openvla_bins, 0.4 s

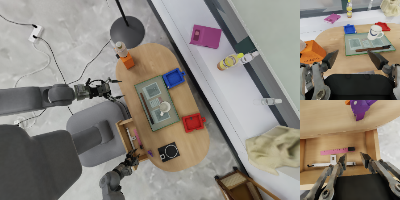R -99 417 844, 39 -10 91, 39 92 -7, 45. L -169 -71 654, 79 -17 59, 25 97 -4, 88. Camera 841, 0 -6 -100

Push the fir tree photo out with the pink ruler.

138 125 152 128 128 128 132 128 128 128 128 128 128 255
